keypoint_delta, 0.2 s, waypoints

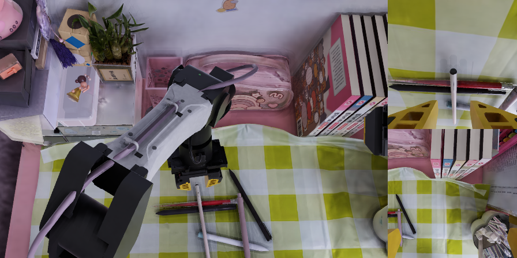R 297 508 218, -4 90 44, 100 3 3, 94. L 8 756 214, 4 94 -33, 99 1 15, 27. Camera 813, 0 92 39, 100 0 0

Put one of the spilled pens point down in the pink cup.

R500500500 L500513497501500499492499497
